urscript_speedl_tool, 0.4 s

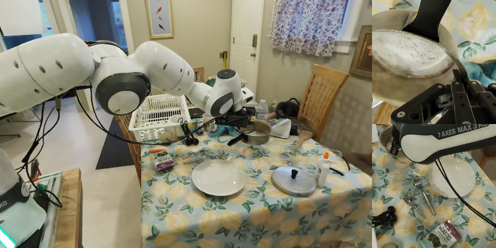R 231 461 881, 28 86 43, -89 7 45, 5. Camera 591, -3 44 90, 100 6 0

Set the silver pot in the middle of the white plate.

speedl(in_tool([0.003, 0.005, 0.003, -0.01, 0.01, 0.00]), a=5)
rq_move(255)
